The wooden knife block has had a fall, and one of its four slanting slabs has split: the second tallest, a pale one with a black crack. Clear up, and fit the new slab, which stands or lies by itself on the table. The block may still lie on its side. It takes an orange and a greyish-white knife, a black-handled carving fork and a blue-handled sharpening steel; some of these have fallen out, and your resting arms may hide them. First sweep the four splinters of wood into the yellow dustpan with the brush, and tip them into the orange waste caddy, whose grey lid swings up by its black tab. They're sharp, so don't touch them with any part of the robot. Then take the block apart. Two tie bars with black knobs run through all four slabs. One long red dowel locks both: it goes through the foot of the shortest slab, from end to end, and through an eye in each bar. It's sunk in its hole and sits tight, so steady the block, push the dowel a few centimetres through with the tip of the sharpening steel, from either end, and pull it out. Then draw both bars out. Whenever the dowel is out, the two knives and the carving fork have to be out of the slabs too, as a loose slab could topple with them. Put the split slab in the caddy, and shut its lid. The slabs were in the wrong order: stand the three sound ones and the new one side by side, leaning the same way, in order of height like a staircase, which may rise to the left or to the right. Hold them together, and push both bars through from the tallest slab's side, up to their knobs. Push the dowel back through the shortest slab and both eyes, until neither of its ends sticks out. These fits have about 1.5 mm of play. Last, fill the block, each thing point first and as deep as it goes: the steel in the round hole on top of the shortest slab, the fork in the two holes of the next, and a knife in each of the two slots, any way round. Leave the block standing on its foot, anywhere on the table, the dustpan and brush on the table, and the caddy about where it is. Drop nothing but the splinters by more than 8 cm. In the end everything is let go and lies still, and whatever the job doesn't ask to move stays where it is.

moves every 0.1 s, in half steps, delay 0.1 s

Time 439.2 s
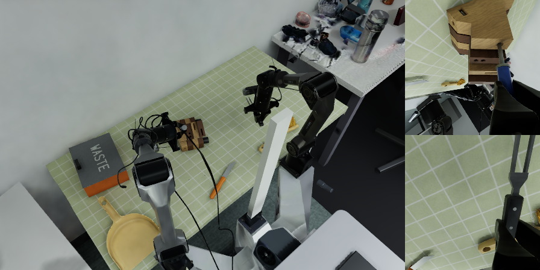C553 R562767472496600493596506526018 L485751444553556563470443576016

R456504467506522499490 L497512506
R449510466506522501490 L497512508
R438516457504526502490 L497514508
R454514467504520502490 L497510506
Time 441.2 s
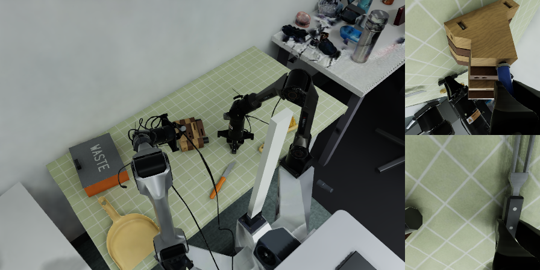C553 R536782449496600495599504490018 L484758449554556563470442576016

R497500506
R499498506
R500496504
R498496504
R499498506
R501496506
R500496504
R498498504
R498498504
R499496506
R498496504
R500496504
R501496506502500500516 L500498500500500500514
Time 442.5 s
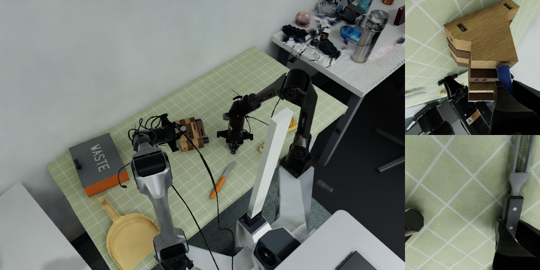C553 R536783449495600496599504490018 L484758449554556563470443576016

R499498506502500500516 L500500500500500500513
R498498504502498500512 L502500500500500500510
R498496504 L502502498
R498496504
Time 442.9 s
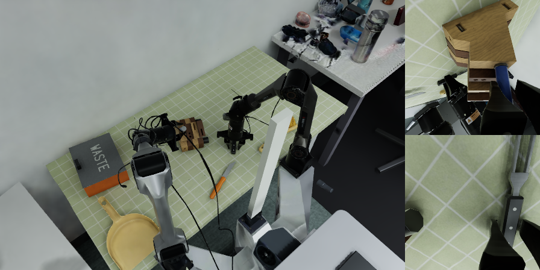C553 R536783449495600496599504490033 L484758449553556563470442576028

R498496504
R499496506
R499496506
R499496506
R498496504
R498496504
R498496504
R498496504
R498496504
R496496502
R496496502
R496498502
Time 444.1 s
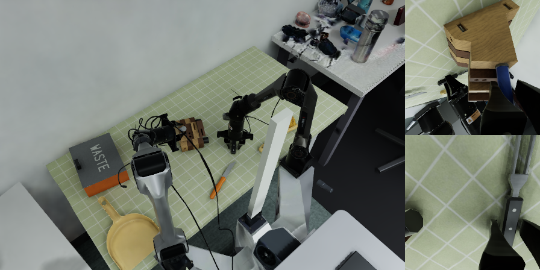C553 R536783449496600496600504491033 L484758449554556563470442576028

R496496502
R496496502
R496486500 L484484482500500500518
R496476500 L470470465500500500518
R496468500 L474448453504502503509
